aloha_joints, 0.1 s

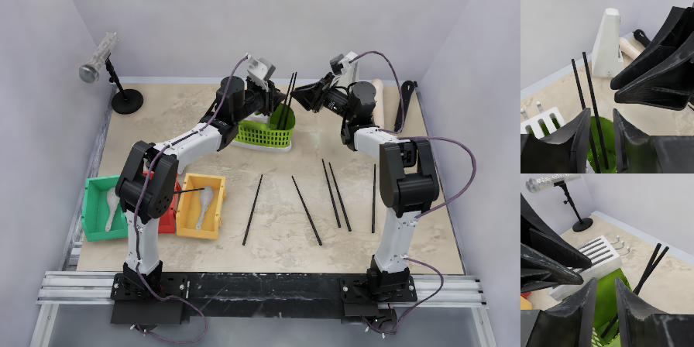R joints 7 115 71 51 -46 23, 512 -93 233, 58 81 8, 79 -53 -31, 21. L joints -30 116 84 27 16 -5, 501 -42 237, 68 -73 -8, -72 -69 12, 21. Camera -152 11 975, 47 0 -88, 1 -100 0
[-0.527, 2.026, 1.471, 0.463, 0.282, -0.090, 0.24, 0.126, 2.002, 1.234, 0.883, -0.804, 0.400, 0.24]

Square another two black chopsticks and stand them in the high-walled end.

[-0.525, 1.965, 1.415, 0.475, 0.293, -0.079, 0.25, 0.091, 1.939, 1.180, 0.905, -0.849, 0.408, 0.25]
